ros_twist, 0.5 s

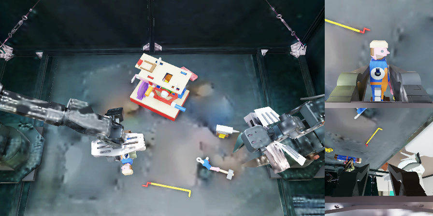R -90 -229 240, -22 61 -76, -93 -36 -1, 36. L -39 80 89, -3 -16 -99, -10 98 -16, 31. Camera -313 -21 961, 45 -1 -89, -1 -100 1

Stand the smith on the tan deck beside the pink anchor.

right_twist: {linear: {x: 0.118, y: -0.033, z: -0.001}, angular: {x: 0.03, y: 0.01, z: -0.47}}
right_gripper: {position: 0.035}
left_twist: {linear: {x: -0.057, y: 0.007, z: 0.074}, angular: {x: -0.37, y: 0.19, z: 0.24}}
left_gripper: {position: 0.000}
